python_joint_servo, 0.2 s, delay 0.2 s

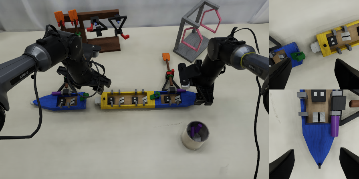R joints 11 115 -77 6 58 -84, 364 -221 68, -3 7 -100, 100 2 -3, 70. L joints -21 110 -80 -5 58 -1, 361 132 116, 8 -10 -99, -35 -94 6, 70. Camera -12 7 713, 52 -2 -85, -2 -100 2
right.servo_j([0.194, 1.999, -1.338, 0.098, 1.015, -1.466])
right.gripper.move(0.070)
left.servo_j([-0.360, 1.926, -1.395, -0.090, 1.004, -0.016])
left.gripper.move(0.070)

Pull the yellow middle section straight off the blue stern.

right.servo_j([0.201, 2.006, -1.341, 0.115, 0.983, -1.470])
left.servo_j([-0.407, 1.986, -1.453, -0.085, 1.013, 0.300])
left.gripper.move(0.071)
